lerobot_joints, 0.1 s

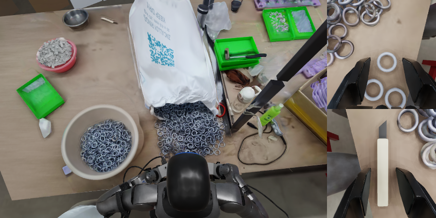R joints 13 -41 18 -31 -22 23 60, 111 -128 12, 6 46 -88, 99 -12 0, 33. L joints 5 60 -41 -46 -15 44 -8, 107 61 21, 22 -56 -80, -93 -37 0, 43. Camera -6 60 1084, 39 2 -92, 0 -100 -2
{"right_j1.pos": 13.4, "right_j2.pos": -40.9, "right_j3.pos": 17.8, "right_j4.pos": -30.7, "right_j5.pos": -21.9, "right_j6.pos": 23.1, "right_j7.pos": 59.9, "right_grip.pos": 40, "left_j1.pos": 5.2, "left_j2.pos": 60.0, "left_j3.pos": -40.9, "left_j4.pos": -46.4, "left_j5.pos": -15.1, "left_j6.pos": 43.6, "left_j7.pos": -8.0, "left_grip.pos": 53}

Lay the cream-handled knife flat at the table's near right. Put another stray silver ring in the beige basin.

{"right_j1.pos": 13.4, "right_j2.pos": -40.9, "right_j3.pos": 17.8, "right_j4.pos": -30.7, "right_j5.pos": -21.9, "right_j6.pos": 23.1, "right_j7.pos": 59.9, "right_grip.pos": 39, "left_j1.pos": 5.1, "left_j2.pos": 59.4, "left_j3.pos": -42.3, "left_j4.pos": -42.4, "left_j5.pos": -13.6, "left_j6.pos": 40.2, "left_j7.pos": -8.7, "left_grip.pos": 54}
